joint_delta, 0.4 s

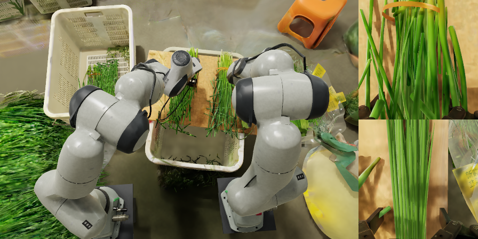R joints 16 25 -25 -136 26 156 -19, 484 -412 358, 0 0 -100, -22 -98 0, 86. L joints -42 38 6 -108 0 155 -21, 547 -83 369, 17 -5 -98, -29 -96 0, 87. Camera -27 -32 1526, 32 -2 -95, -7 -100 0

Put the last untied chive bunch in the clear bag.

R505494495496496494506426 L500492500491499502502430
